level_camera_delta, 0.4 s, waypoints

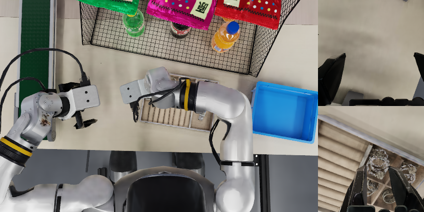R -11 828 114, -6 100 -3, -26 2 97, 26. L -178 753 72, 41 91 11, 26 0 -97, 81. Camera 866, 0 100 9, 100 0 0

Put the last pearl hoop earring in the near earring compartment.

R500500504501500501489 L500500499500500500501
